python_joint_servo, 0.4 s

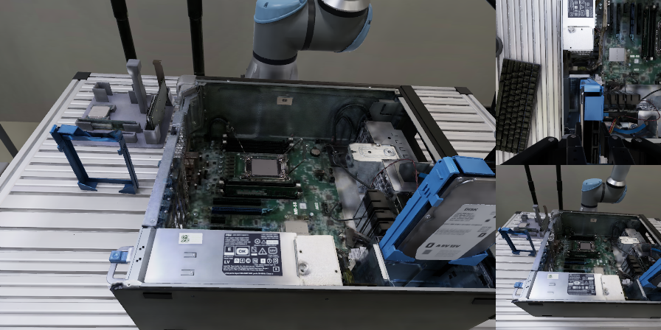R joints 89 -77 83 -96 -90 -89, 588 126 304, -1 0 -100, -100 3 1, 24. Camera 757 -111 482, -69 6 -72, 3 100 5
arm.servo_j([1.560, -1.351, 1.456, -1.678, -1.565, -1.552])
arm.gripper.move(0.024)

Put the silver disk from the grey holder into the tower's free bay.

arm.servo_j([1.560, -1.342, 1.514, -1.745, -1.564, -1.553])
arm.gripper.move(0.000)
